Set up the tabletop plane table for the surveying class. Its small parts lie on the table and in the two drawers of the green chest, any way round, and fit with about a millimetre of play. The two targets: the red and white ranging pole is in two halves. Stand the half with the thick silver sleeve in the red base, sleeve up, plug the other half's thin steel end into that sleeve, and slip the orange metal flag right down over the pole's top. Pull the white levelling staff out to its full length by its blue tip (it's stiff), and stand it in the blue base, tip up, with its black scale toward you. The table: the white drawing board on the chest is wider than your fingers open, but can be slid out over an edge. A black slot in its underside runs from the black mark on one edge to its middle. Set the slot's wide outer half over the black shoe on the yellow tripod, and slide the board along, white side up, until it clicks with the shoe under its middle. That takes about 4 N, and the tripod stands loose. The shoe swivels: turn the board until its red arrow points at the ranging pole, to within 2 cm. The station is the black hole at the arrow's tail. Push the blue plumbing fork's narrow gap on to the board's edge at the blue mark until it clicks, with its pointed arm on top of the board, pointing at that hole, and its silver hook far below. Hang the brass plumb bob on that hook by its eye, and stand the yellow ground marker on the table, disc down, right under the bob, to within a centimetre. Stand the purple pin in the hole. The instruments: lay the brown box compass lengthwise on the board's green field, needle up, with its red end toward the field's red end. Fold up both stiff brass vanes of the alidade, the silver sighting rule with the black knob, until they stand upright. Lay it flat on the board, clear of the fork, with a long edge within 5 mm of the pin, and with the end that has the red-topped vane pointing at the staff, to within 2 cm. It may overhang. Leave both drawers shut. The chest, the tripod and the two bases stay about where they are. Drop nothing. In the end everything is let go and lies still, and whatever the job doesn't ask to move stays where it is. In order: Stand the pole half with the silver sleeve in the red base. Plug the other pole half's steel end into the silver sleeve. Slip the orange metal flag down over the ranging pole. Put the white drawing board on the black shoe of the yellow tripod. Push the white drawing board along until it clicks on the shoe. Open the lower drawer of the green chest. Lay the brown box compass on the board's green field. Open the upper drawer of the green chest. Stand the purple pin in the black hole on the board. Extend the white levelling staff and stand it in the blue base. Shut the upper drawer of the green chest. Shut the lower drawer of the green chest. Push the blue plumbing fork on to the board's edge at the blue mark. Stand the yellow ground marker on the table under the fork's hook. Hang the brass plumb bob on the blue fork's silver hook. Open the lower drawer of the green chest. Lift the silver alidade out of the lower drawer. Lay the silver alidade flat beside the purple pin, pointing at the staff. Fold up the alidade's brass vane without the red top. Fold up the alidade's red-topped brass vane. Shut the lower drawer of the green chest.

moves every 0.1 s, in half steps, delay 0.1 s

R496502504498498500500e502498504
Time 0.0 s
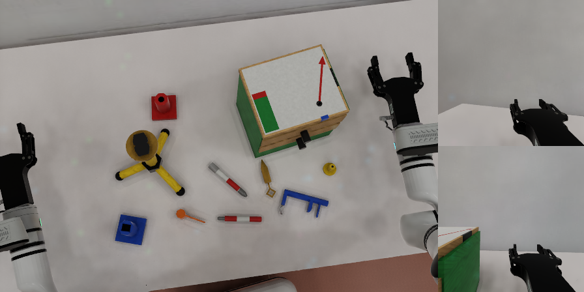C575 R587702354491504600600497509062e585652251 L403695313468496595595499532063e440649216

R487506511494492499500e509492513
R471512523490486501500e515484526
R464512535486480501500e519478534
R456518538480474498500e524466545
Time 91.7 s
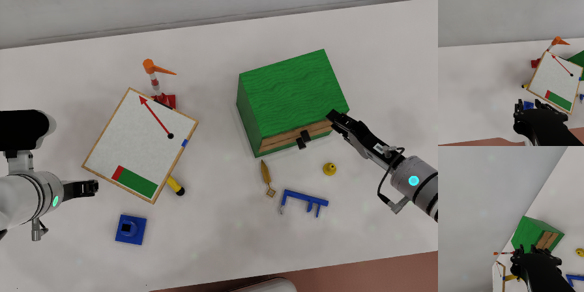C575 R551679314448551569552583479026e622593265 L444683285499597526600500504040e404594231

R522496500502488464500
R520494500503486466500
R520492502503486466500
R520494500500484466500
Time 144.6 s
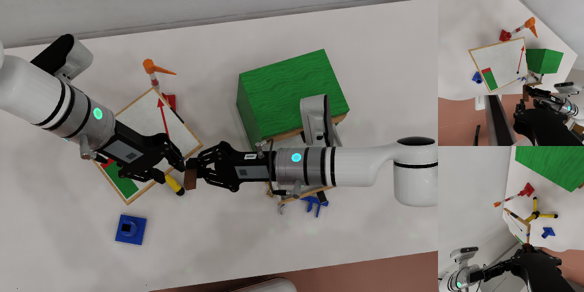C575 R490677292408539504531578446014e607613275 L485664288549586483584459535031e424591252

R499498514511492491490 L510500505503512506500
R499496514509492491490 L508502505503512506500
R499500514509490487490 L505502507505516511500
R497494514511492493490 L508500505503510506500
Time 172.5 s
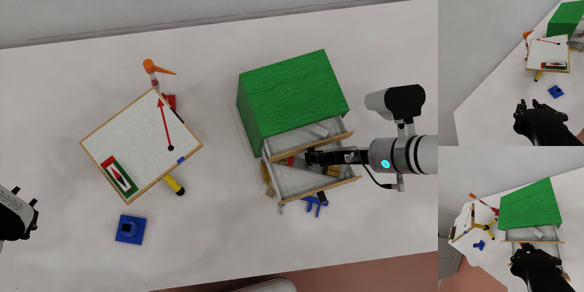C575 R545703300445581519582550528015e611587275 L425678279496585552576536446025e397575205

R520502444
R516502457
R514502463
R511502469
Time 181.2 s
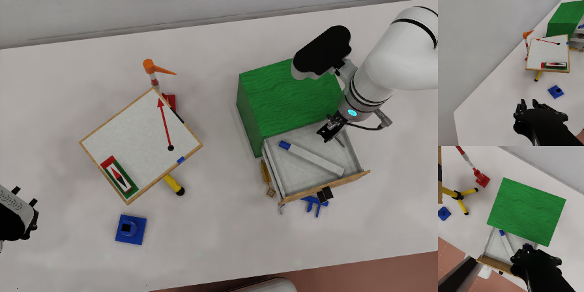C575 R552696312498600501578501563010e596590284 L425678279496585552576536446025e397576205

R465468490513492526490
R461474488517492530490
R459476486519492530490
R457476488519492532490
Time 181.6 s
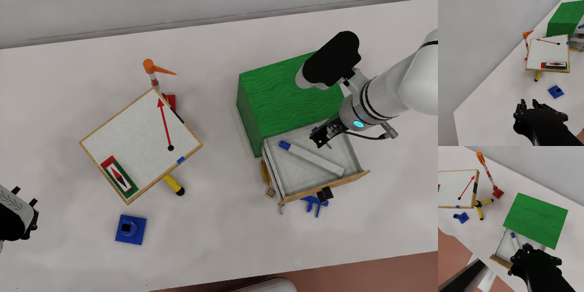C575 R543690310478597511572509568010e605586279 L425678279496585552576536446025e397576205

R453476487521490532490
R453478489521492530490
R449478489521490530490
R447478488521490530490
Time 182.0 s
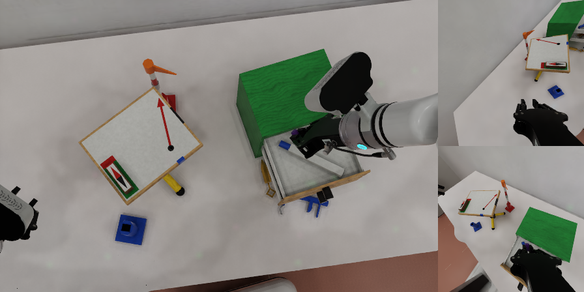C575 R533685307456587523565514575010e614588273 L425678279496585552576536446025e397576205

R445478486521492530490
R443480486521492530490
R439482484521490530490
R440486482521492530490
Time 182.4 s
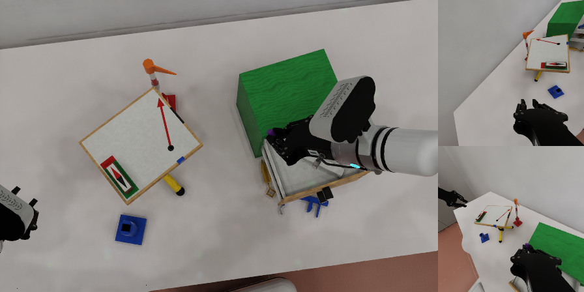C575 R521680306437570532557513581010e620599266 L425678279496585552576536446025e397576205

R436486481521494532490
R433486483521494532490
R433484489521496532490
R431482491521496530490
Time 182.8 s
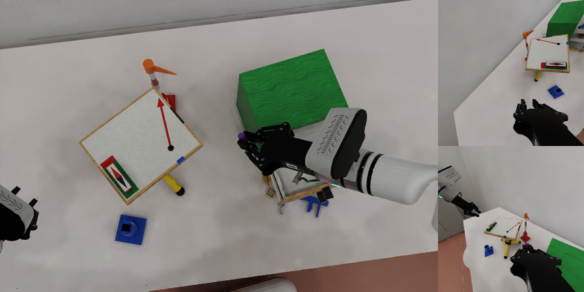C575 R508677304422549539550510586010e621621255 L425678279496585552576536446025e397576205

R429482491521498530490
R426480494523498533490
R430482495521498530490
R436484493519498526490
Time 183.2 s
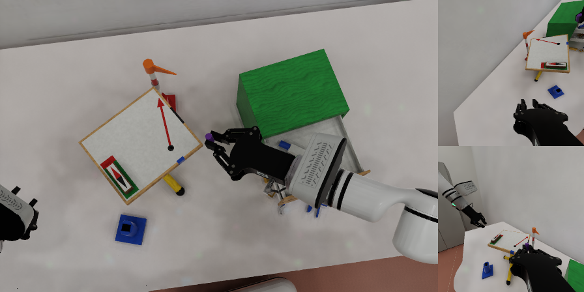C575 R494673303413525543546505589010e614638246 L425678279496585552576536446025e397576205

R450488495514498522490
R460492496510500517490
R466494499511500513490
R470494499509500511490
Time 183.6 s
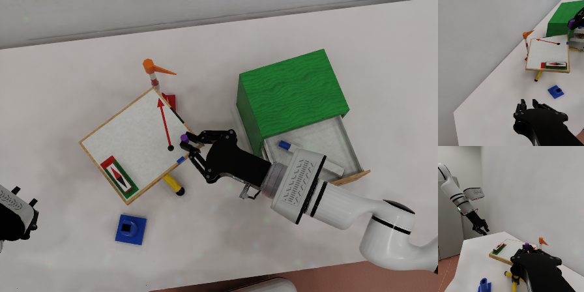C575 R486672302411510544545502589010e605647242 L425678279496585552576536446025e397576205

R476494500507500509490
R480492500505500509490
R484494502505500507490
R488502501504500504490
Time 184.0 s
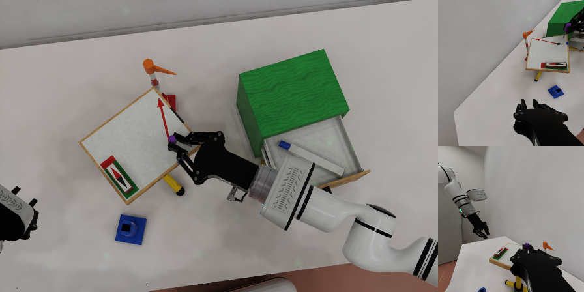C575 R482671302411503545545500590010e600650241 L425678279496585552576536446025e397576205

R492508501
R494512501502500502490
R494506499
R496502498
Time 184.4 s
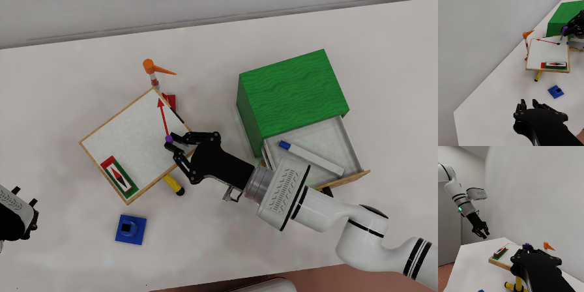C575 R481673302411502545545500589010e598651240 L425678279496585552576536446025e397576205

hold
hold
hold
R498502500
R496506500
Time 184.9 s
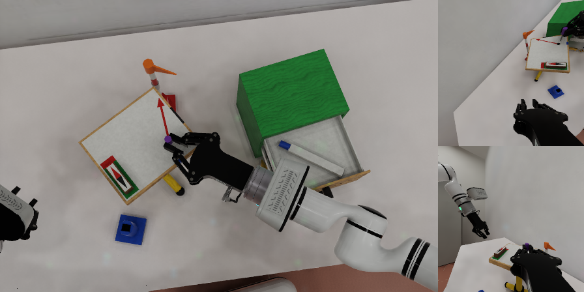C575 R480673302411501545545500589010e597651241 L425678279496585552576536446025e397576205

R496508500502498502490
R498510500
R500510502
R498508500
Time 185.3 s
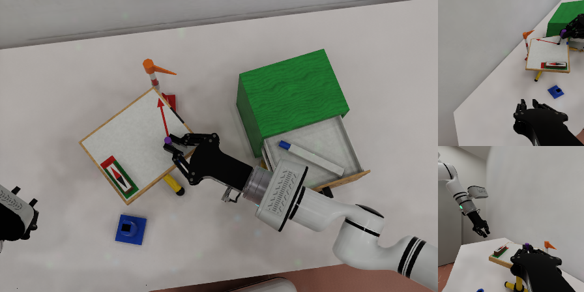C575 R480675302410500544544499590010e596652241 L425678279496585552576536446025e397576205

R498510500
R500510500
R500510500
R498510500
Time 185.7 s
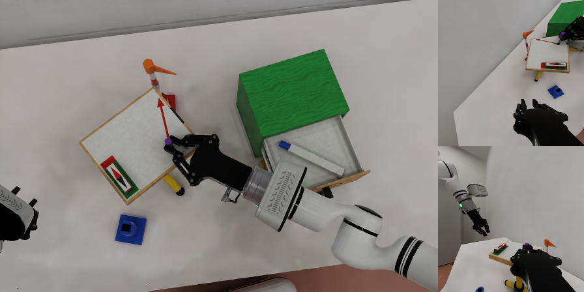C575 R480677302410500544544500590011e595652241 L425678279496585552576536446025e397576205

R498508500
R500506500
hold
hold
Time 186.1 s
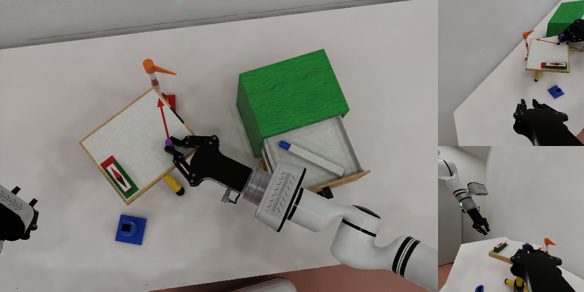C575 R480678302410500544544500590011e594652241 L425678279496585552576536446025e397576205

hold
hold
R498500500500500500520
R500500500500500500520
R500500500500500500515
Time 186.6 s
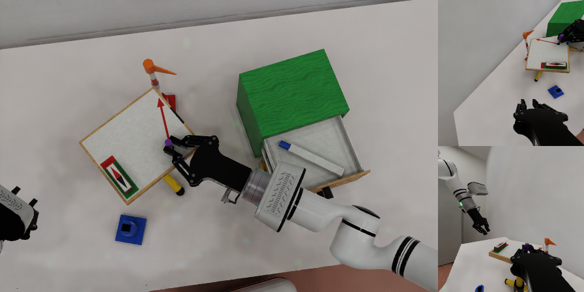C575 R480678302410500544544500590026e594652241 L425678279496585552576536446025e397576205

hold
hold
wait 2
R511500495
R521500490
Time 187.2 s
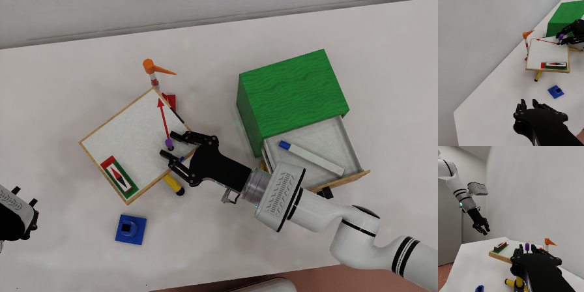C575 R480678302410500544544500590028e595652241 L425678279496585552576536446025e397576205

R534500483
R542500480
R546502485497502492500
R545504489492502483500
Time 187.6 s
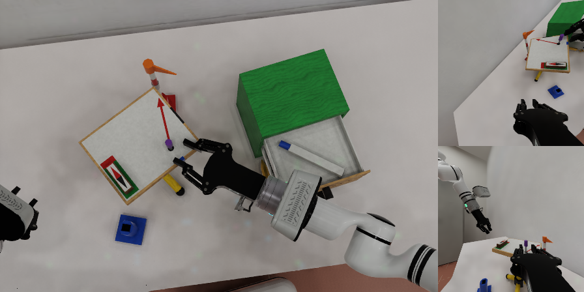C575 R487678298410502544544499590028e602649239 L425678279496585552576536446025e397576205

R545508495487500474500
R546512499483500466500
R548512501484500464500
R548512503486500464500
